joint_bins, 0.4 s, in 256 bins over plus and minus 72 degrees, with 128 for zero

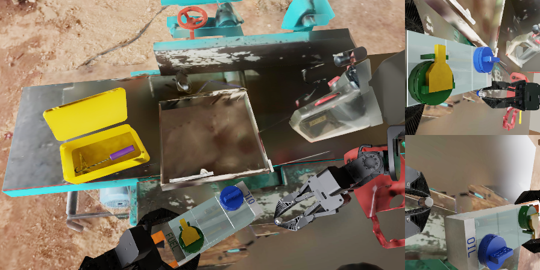R joints 95 -86 -52 -124 -29 -4 33, 234 -213 16, 6 70 -71, 100 -8 0, 16. L joints -9 47 -38 -122 16 24 -46, 304 -17 32, 1 -86 -51, -100 -2 0, 94. Camera 173 34 757, 42 -23 -88, -48 -88 0

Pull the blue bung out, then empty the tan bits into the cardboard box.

128 128 128 128 128 128 128 0 128 128 128 128 128 128 128 244
